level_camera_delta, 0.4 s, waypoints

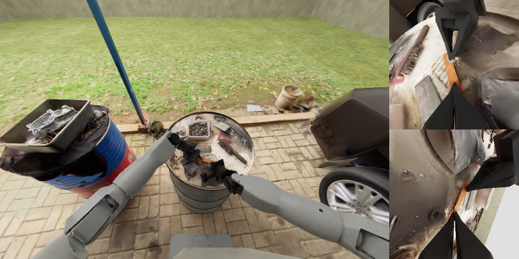R 102 702 329, -33 64 70, -26 -77 58, 2. L 37 706 368, 73 66 -20, -52 34 -79, 0. Base. Head 0 50. Camera 721, 0 77 64, 100 0 0

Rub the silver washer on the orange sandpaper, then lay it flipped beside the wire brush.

R510500502500502498498 L498504498499499502500 B500500500
